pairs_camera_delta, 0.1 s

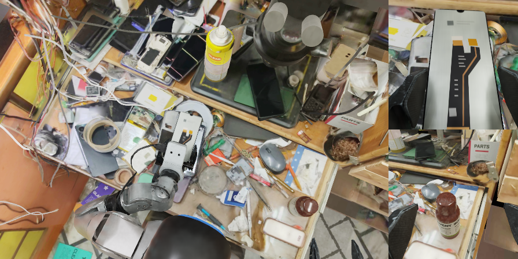R 313 256 739, 4 -87 49, 100 7 3, 82. L -34 43 907, 25 -67 70, 96 29 -6, 66. Camera 914, 0 -25 -97

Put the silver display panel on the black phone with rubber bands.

R: position x=+0 y=+0 z=+0 | L: position x=-13 y=-39 z=-11 rotation rx=+2.3 ry=+3.5 rz=+6.5 grip=-18
